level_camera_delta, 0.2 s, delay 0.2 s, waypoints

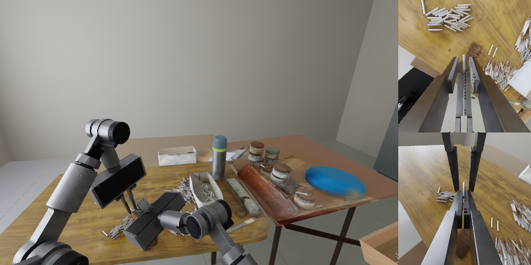R -201 460 499, -65 45 61, 59 -22 78, 2. L -223 458 515, 12 98 18, 59 -22 78, 15. Base. Camera 581, 0 34 94, 100 -1 0

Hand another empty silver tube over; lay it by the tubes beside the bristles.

R500500500500500500498 L500500500500500500499 B500500501
